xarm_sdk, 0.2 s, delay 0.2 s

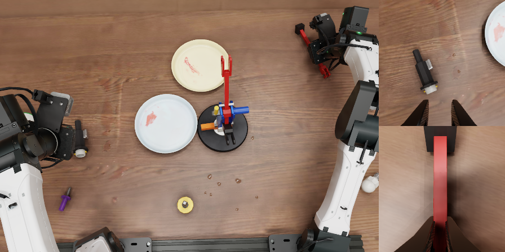R 591 -350 15, 49 18 -86, 36 -93 1, 10. L 269 326 213, 48 -7 -87, -22 -97 -4, 20. Camera 36 40 917, 32 1 -95, -2 -100 -1
right.set_servo_cartesian([590.6, -349.5, 15.2, 179.7, -31.2, 21.0])
right.set_gripper_position(89)
left.set_servo_cartesian([268.7, 326.0, 212.7, -177.2, -29.2, -14.2])
left.set_gripper_position(183)

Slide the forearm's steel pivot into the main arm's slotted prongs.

right.set_servo_cartesian([588.9, -352.0, 29.2, 179.5, -31.5, 21.1])
right.set_gripper_position(0)
left.set_servo_cartesian([268.7, 326.0, 213.0, -177.1, -29.3, -14.3])
left.set_gripper_position(181)
